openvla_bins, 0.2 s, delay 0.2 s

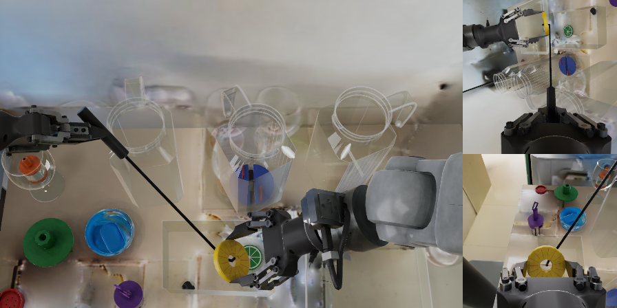R 2 157 820, -64 36 68, -9 -91 39, 64. L -174 -25 724, 72 1 70, -68 19 70, 14. Camera 962, 0 -40 -92

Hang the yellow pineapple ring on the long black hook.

128 128 128 128 128 128 229 128 128 128 128 128 128 0
